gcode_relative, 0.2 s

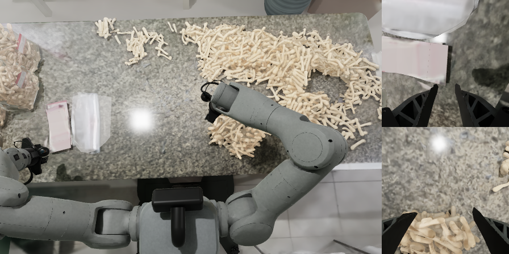R 421 -150 134, 17 9 -98, 85 -51 10, 82. L 256 578 130, 25 8 -96, -92 -28 -26, 28. Camera 118 -35 1082, 23 -1 -97, -4 -100 0

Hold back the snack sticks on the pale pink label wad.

M2
